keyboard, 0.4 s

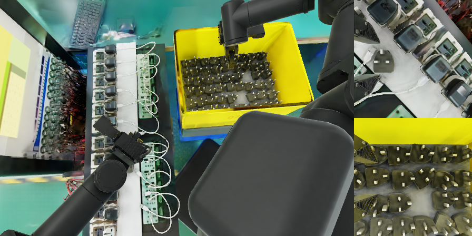R 259 805 499, 22 97 1, 8 -1 -100, 54. L -195 748 98, -26 95 19, 61 1 79, 56. Camera 817, 0 97 26, 100 0 0

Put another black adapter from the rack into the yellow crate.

R> a48 r68 s56 e20 l1 L> d13 r36 s80
